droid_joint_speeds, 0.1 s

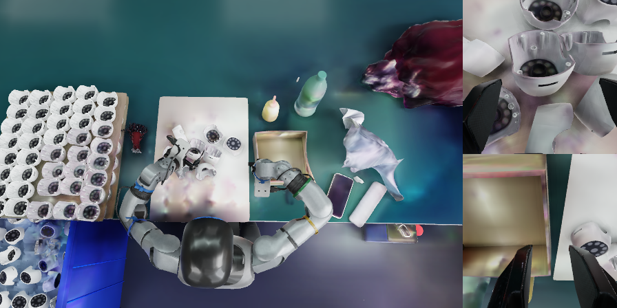R joints -82 -68 62 -10 -16 -40 76, 285 -138 134, 28 0 -96, 1 100 0, 30. L joints -52 57 -23 -8 -73 74 6, 344 118 97, 55 -39 -74, -57 -82 1, 82. Camera 42 -46 1087, 29 1 -96, 1 -100 -1

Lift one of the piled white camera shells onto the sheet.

[0.00, 0.00, 0.00, 0.00, 0.00, 0.00, 0.00, 0.63, -0.04, -0.18, -0.24, 0.24, 0.30, -0.24, -0.15, 0.00]
